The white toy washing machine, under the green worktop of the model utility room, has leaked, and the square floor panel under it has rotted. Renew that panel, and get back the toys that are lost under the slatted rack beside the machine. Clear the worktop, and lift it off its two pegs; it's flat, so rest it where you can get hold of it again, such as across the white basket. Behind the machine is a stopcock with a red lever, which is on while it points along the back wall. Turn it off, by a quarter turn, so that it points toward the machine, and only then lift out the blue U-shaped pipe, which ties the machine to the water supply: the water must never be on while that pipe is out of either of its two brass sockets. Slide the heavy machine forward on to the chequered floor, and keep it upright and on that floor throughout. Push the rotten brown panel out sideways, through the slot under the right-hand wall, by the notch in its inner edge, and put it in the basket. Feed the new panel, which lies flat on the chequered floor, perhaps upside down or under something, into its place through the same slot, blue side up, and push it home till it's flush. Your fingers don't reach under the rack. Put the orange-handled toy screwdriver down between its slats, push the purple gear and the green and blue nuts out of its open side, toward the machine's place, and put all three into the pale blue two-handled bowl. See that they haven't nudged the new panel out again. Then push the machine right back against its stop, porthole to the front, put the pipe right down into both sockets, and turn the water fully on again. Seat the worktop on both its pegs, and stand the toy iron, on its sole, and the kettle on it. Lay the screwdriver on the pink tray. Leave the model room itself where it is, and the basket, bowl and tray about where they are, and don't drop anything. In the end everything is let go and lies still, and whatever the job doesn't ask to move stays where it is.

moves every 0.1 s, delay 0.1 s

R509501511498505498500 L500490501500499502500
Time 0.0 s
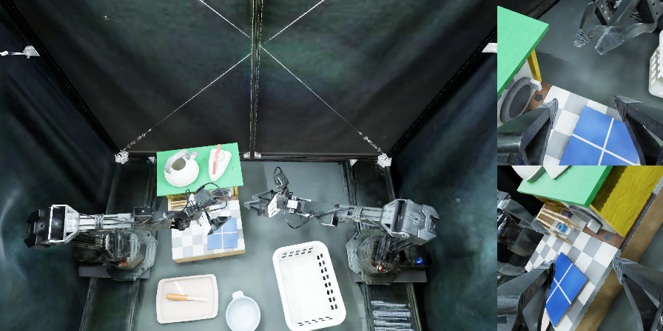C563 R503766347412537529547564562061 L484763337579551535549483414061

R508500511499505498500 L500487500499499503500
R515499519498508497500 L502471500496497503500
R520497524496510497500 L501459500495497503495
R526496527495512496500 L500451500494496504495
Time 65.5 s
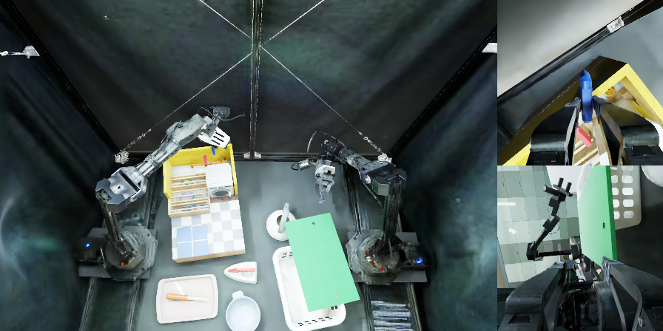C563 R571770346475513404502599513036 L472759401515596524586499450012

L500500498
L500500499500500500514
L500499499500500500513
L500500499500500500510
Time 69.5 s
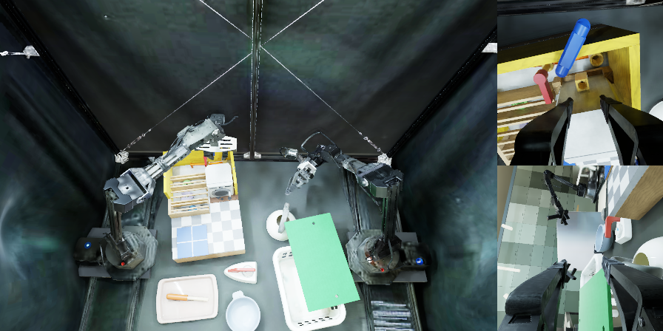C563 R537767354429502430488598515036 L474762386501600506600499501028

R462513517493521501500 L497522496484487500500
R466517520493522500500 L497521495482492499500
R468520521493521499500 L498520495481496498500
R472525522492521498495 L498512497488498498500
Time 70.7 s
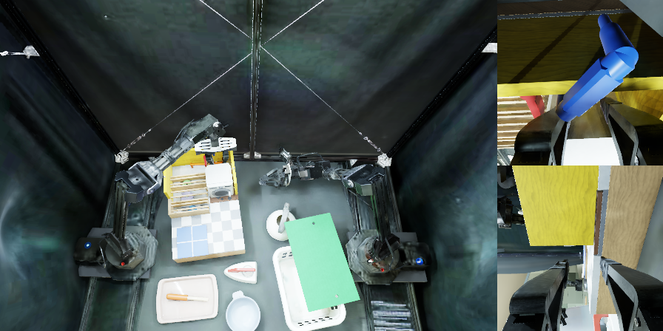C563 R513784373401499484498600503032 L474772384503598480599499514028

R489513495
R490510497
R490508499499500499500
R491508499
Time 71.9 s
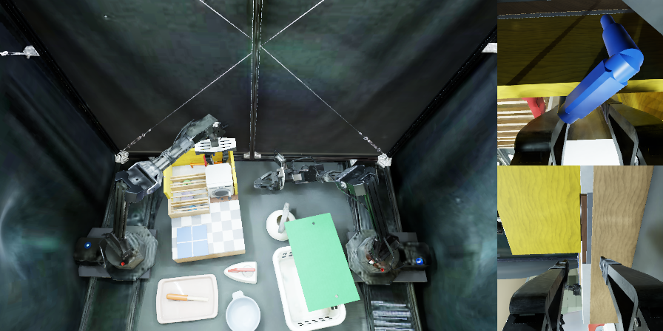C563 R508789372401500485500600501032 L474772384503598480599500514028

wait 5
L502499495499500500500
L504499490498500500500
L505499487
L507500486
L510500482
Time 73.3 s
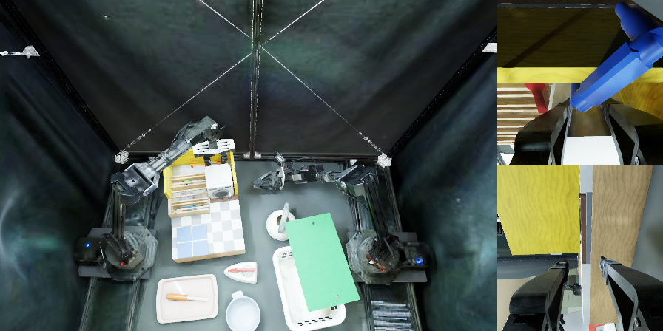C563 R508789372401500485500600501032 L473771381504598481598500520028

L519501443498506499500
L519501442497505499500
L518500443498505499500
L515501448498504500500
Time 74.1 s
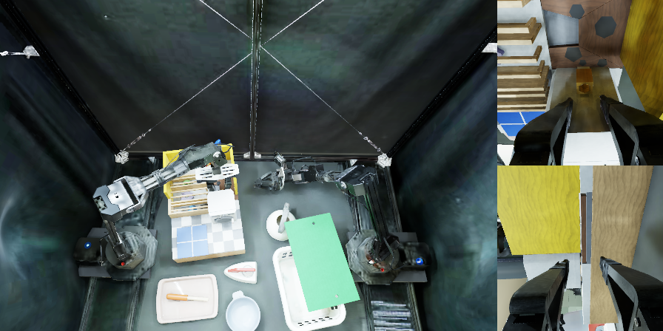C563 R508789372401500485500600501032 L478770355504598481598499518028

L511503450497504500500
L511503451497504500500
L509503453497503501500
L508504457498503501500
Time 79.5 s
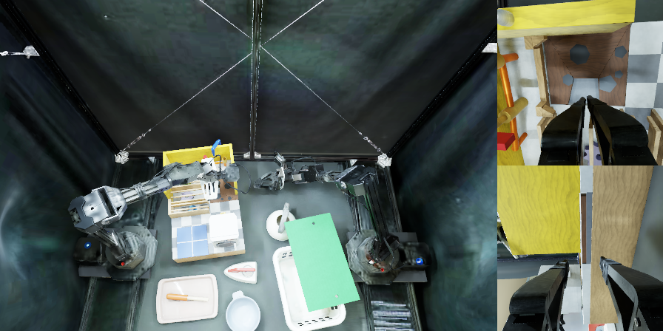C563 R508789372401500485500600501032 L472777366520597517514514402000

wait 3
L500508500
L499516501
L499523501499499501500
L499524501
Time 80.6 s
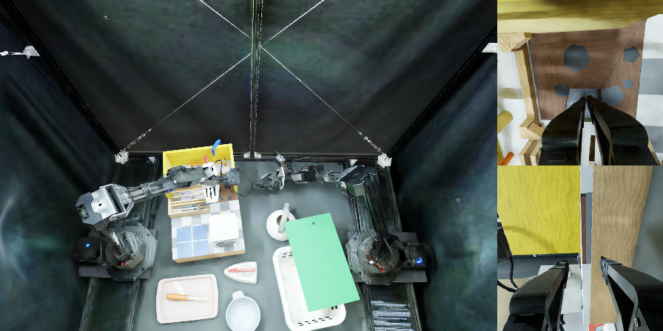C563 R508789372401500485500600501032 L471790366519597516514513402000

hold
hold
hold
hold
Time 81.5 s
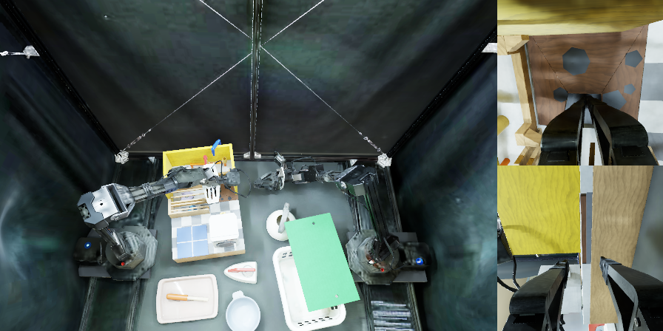C563 R508789372401500485500600501032 L473791367521596516515513402000

L525499503502502487500
L524499503502502487500
L524500503502502487500
L517498502502502491500
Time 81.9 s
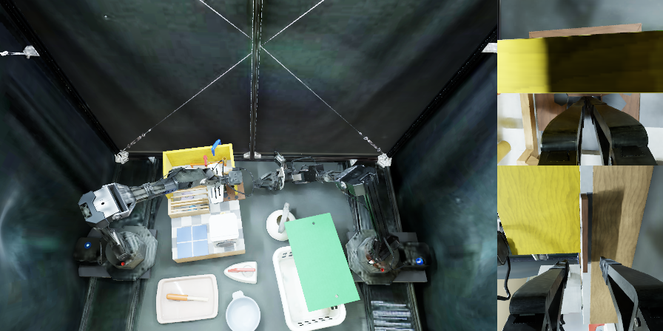C563 R508789372401500485500600501032 L481791368535592518515513402000

L508499501501501496500
L503499500
hold
L496489499500500500500
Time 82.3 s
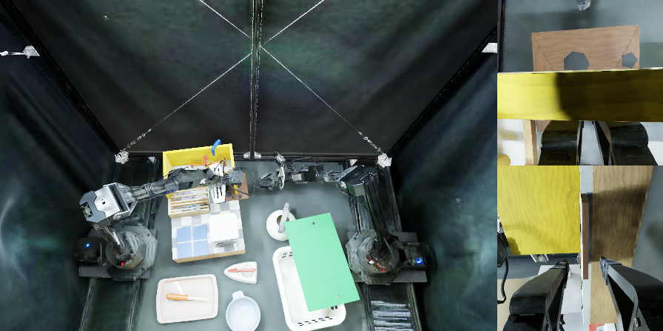C563 R508789372401500485500600501032 L484791368540590518515513402000

L491480498499500502500
L490463500
L494448502501500501500
L497447504
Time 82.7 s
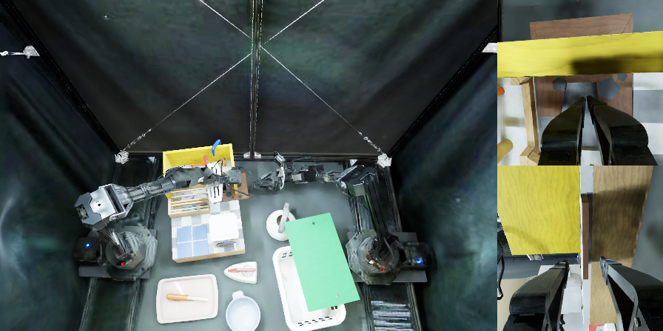C563 R508789372401500485500600501032 L480786367536592516514512402000

L499452503502499500500
L500469502
L502479502
L504486501
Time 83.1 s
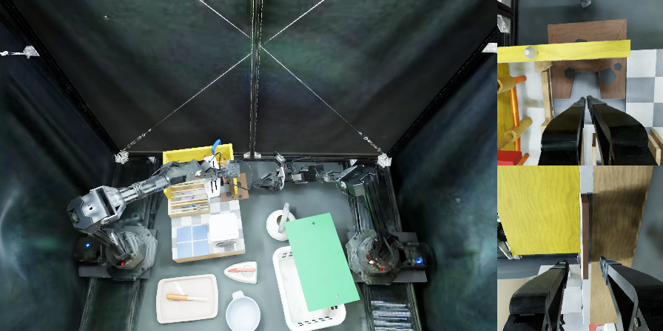C563 R508789372401500485500600501032 L478775367534593516515512402000

L504487502502500497500
L505488502502500497500
L504487502502501497500
L504491501
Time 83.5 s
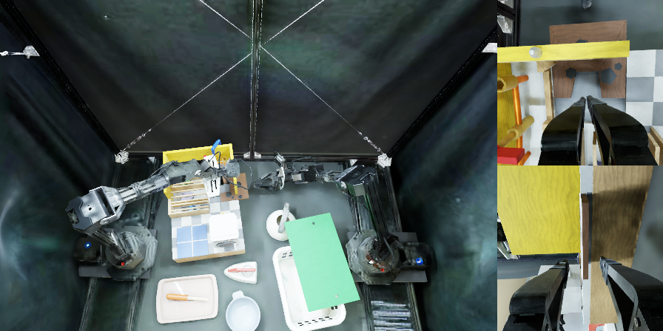C563 R508789372401500485500600501032 L478774367534592517515512402000

L502494501
L501497500
hold
hold
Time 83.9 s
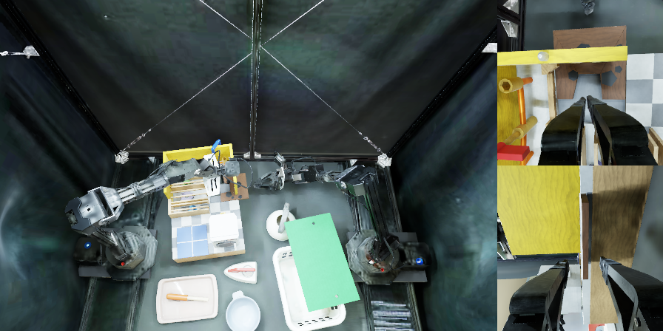C563 R508789372401500485500600501032 L479772368536592518515513402000

hold
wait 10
R491501498 L495492495499506504514
R483503496 L489483491498512507509
R475504495 L486476489497516509513
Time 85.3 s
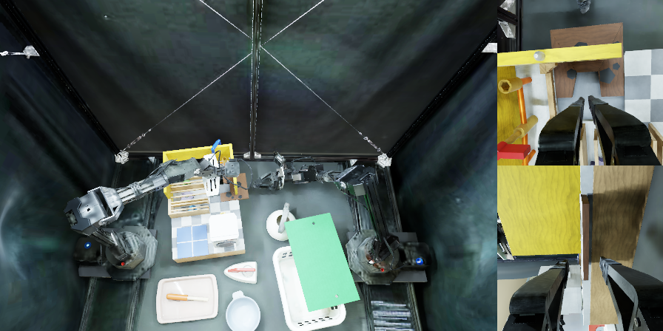C563 R507789372401500486500600501032 L478770367534593515509513401007

R472504493 L484474489497518510506
R473503495 L483474488496518510512
R474501497 L483474488496517510509
R483501499 L483473487497518510513
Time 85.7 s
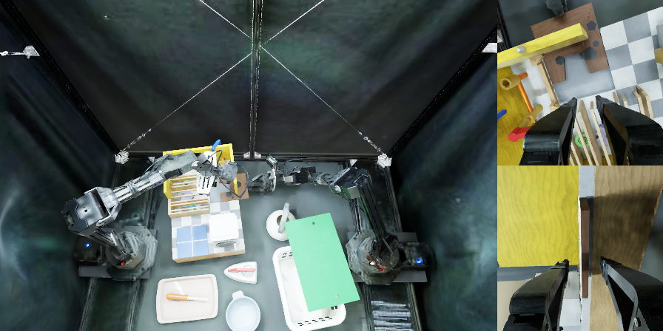C563 R499790370401500485500600501032 L473762362525597506485510402021

R491501499 L483473487497518510509
R497501500 L484474488497518510513
R498500501 L484476488497517510509
R498501501 L490486491498511507505
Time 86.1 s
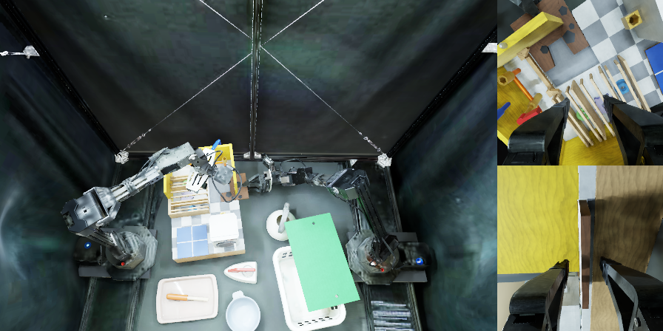C563 R496790370401500485500600501032 L466752358514599498462504407037

L497495494498505504500
R499502500 L500501498
L501502499
R499500499500500500469 L502504499
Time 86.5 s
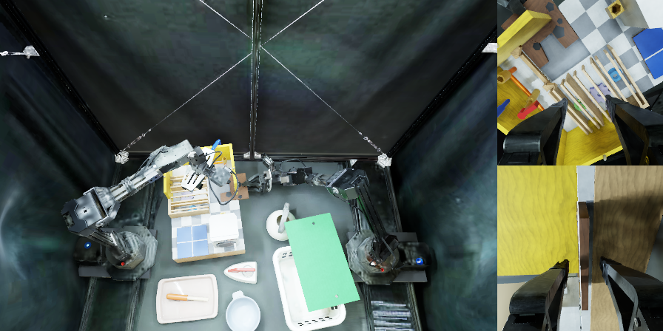C563 R496790370401500485500600501032 L464748357510599496456501410040

R499500499500500500469 L501504498
R500500500500500500483 L501504499
R500500499500500500493 L501503499
R500500500500500500493
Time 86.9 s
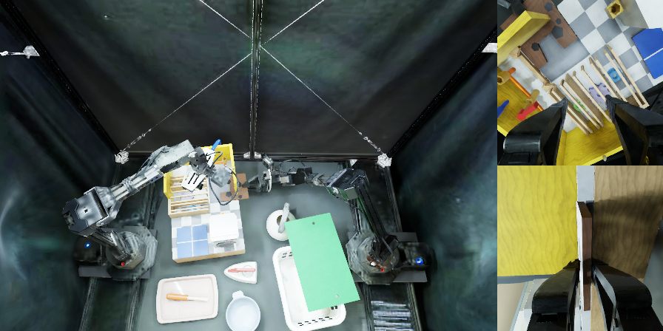C563 R495790370401500485500600501008 L464749357510599496456501410040

R500500499500500500493
R511499501
R522501503
R533500505
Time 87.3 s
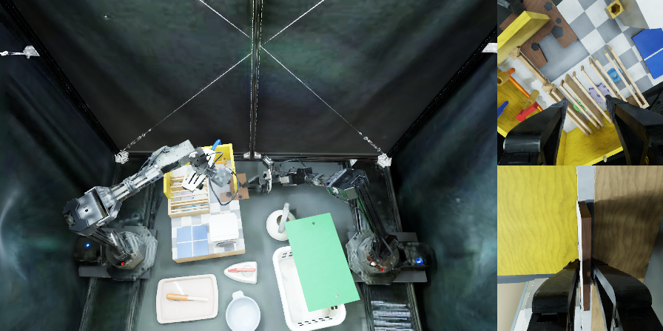C563 R496790370401499485499600500008 L464749357509599496456500410040

R539500507
R529500506
R526500505
R525500505
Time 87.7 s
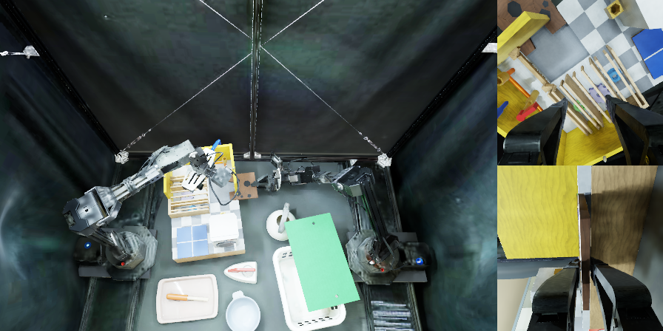C563 R505790371401499485499600500008 L465749357509599496456500410040

R526500505
R521500505
R518500505
R517500504
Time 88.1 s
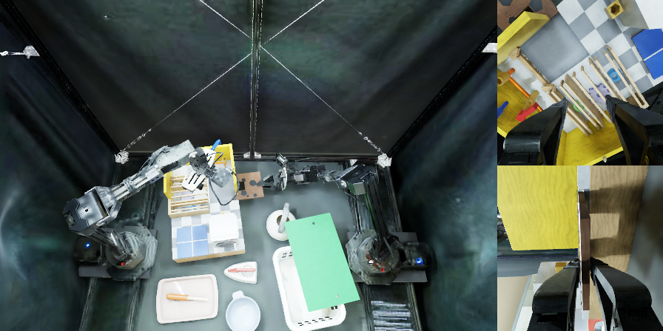C563 R511790372401499485499600500008 L465749357509599496456500410040

R517500505
R516499504
R515498505
R513496503
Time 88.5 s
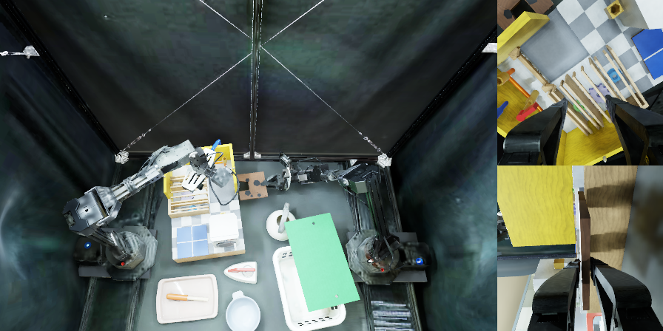C563 R515792372401500485500600499008 L465749357509599496456500410040

R512494502
R509494502
R506493502
R505493501
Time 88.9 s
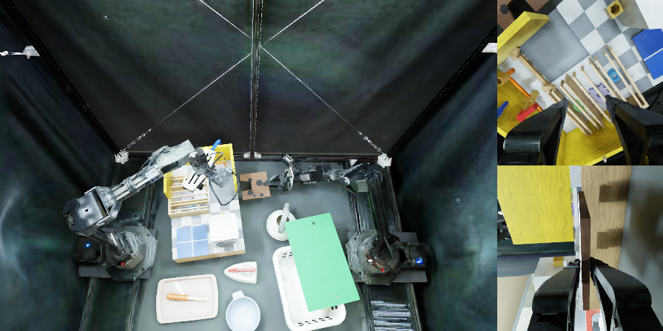C563 R517792373401501485501600499008 L465749357509599496456500410040

R505494502
R504492502
R504493502
R504495502
R502497501
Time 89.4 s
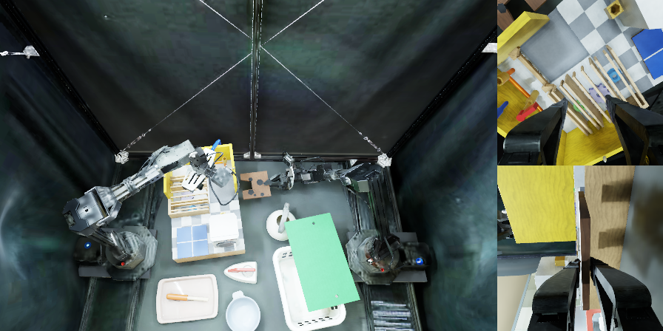C563 R518791373401500485500600500008 L465749357509599496456500410040

hold
hold
hold
R505489497501500494494
R509480494501501489494
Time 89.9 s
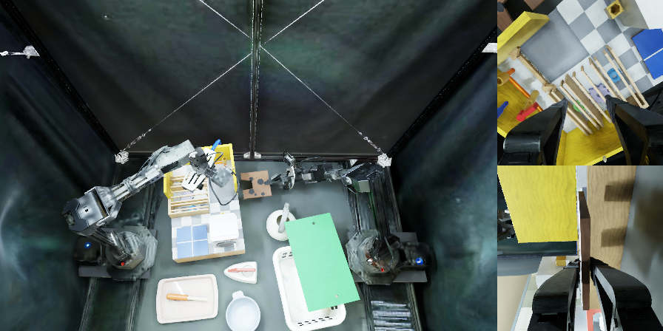C563 R519790373401501485501600500008 L465749357509599496456500410040

R514469494502502484494
R517468492502503481494
R518468491503503479494
R519467491503503479494
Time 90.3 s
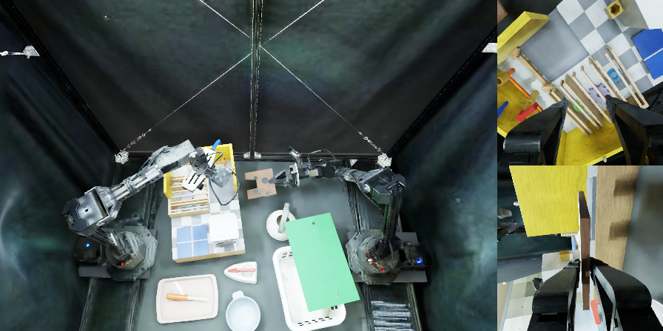C563 R523779370403520487519598503008 L465749357509599496456500410040

R519468491503503479494
R519469492503503479494
R519470492503503479494
R517468493504502479494
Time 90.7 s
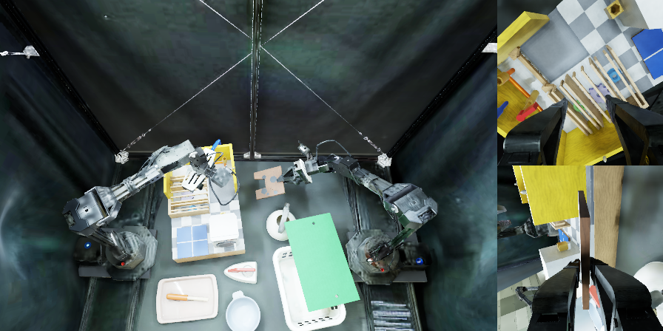C563 R531767366410543490543590503008 L465749357509599496456500410040

R514468494505502481494
R511469495505501483494
R501482485502498486494
R492492474499494489494
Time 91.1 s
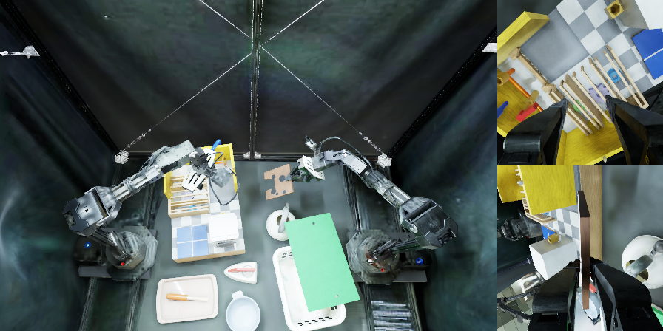C563 R538756362422563493563578504008 L465749357509599496456500410040

R486498466497492491494
R485499463496492491494
R486499463496492491494
R488498475498495494494
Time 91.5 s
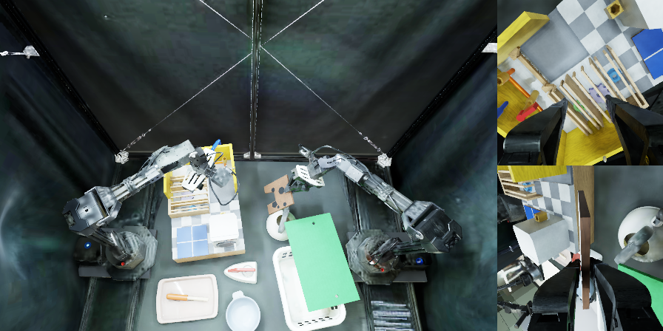C563 R536755349432571483571570507008 L465749357509599496456500410040

R490498475499496493494
R492499472499496491494
R492498463498494489494
R492499473499495492494
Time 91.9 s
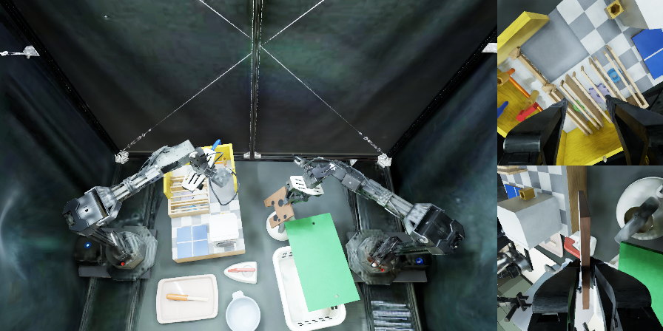C563 R535755337442578476578562510008 L465749357509599496456500410040

R494498474501496492494
R497497472502498490494
R498498463501497488494
R495497473501496492494
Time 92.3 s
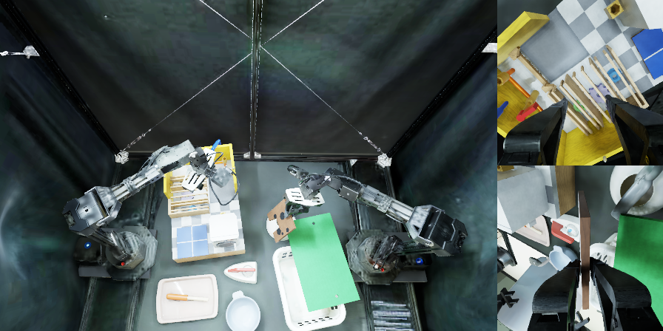C563 R536755326454584473585551514008 L465749357509599496456500410040

R498497475503498492494
R501496472505500489494
R503495465506499488494
R505492463509499489494
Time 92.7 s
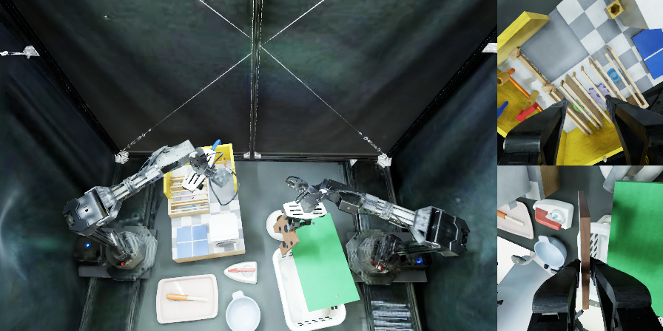C563 R538754315466591475591539518008 L465749357509599496456500410040

R508491465511501489494
R507491471511501491494
R505490470512502492494
R505490469512504492494
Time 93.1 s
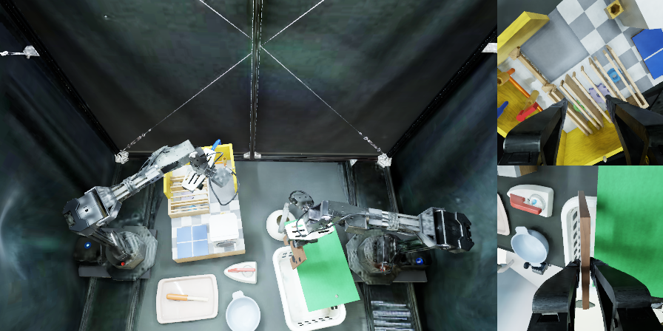C563 R544751302480597485595523521008 L465749357509599496456500410040

R503491469511503493494
R498495466508501493494
R493500463505501491494
R491505458504501490494
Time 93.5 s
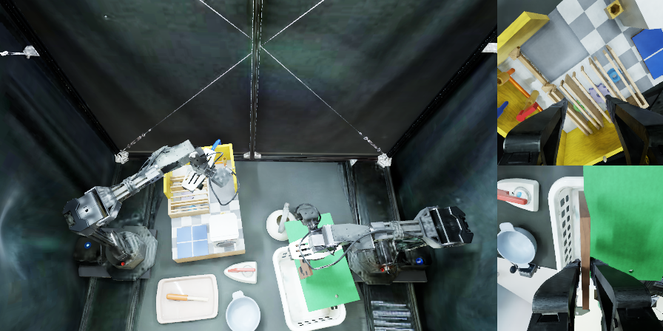C563 R547748291489599496597511520008 L465749357509599496456500410040

R491505469503500493494
R491505469503500492494
R490505465503501491494
R491506457503501490494
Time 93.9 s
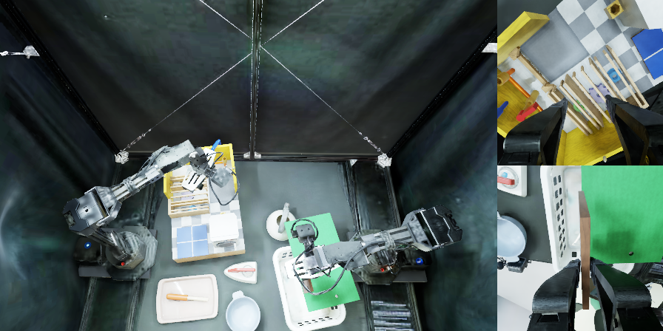C563 R547748280500600499598501520008 L465749357509599496456500410040

R493506466502500493494
R492517473502501494494
R492530476502501494494
R492531478502501495494
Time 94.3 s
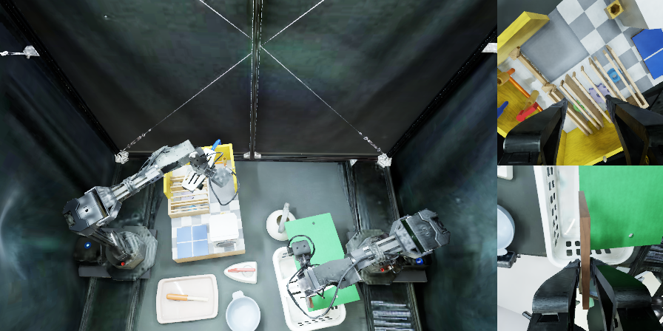C563 R547751270509600501597491521008 L465749357509599496456500410040

R494538484501501497494
R495545491
R494544495
R495545496
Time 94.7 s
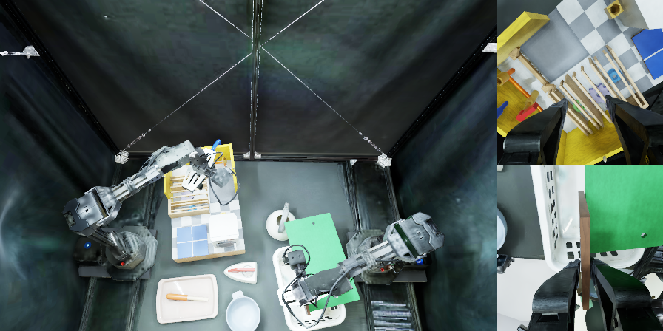C563 R546761266511599501597489521008 L465749357509599496456500410040

R496547497
R496546498
R496545497
R496546497
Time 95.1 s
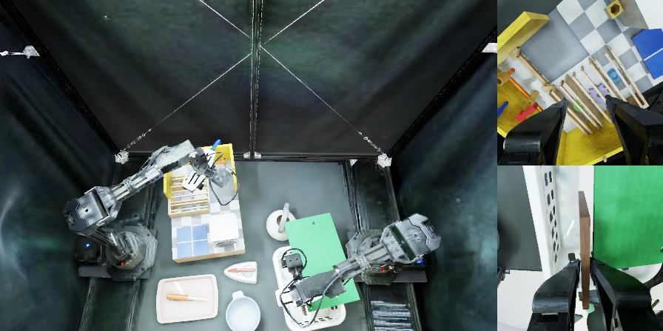C563 R546774266511599501597489520008 L465749357509599496456500410040

R497541498
R498535498
R498523498
R498515498
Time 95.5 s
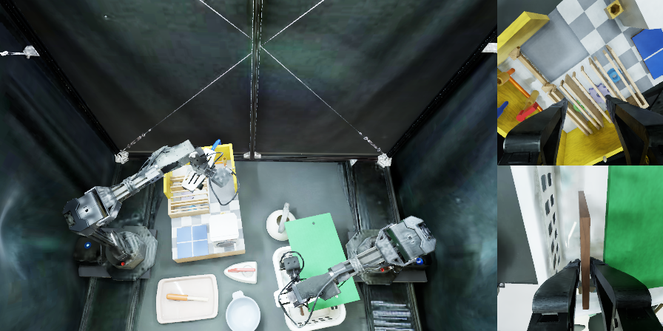C563 R546784265511599501597489520008 L465749357509599496456500410040

R498510498
R498510498
R499510498
R498509498
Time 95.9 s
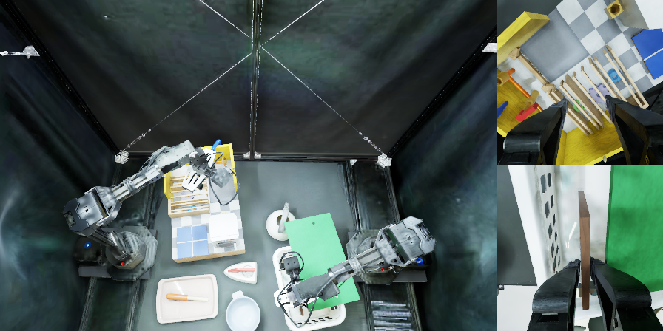C563 R546785265512599501597488520008 L465749357509599496456500410040

R499507498
R499504499
R499502499501500500514
R500500499500500500513
